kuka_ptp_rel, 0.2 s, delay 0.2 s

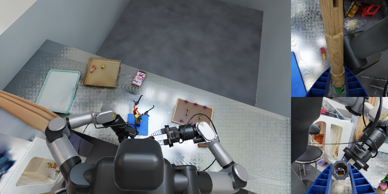R joints -4 -66 10 -117 38 -70 -10, 208 -89 260, -19 97 -13, 96 21 17, 30. L joints -69 58 -75 -106 -61 -64 -31, 211 30 115, -49 -49 -72, -86 40 31, 24. Camera 30 -36 1193, 43 -1 -90, 1 -100 2

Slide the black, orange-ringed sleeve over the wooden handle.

R: PTP_REL {A1 -0.63, A2 0.91, A3 1.32, A4 0.31, A5 1.13, A6 0.52, A7 -0.19}
R: GRIP(0.0)
L: GRIP(0.0)
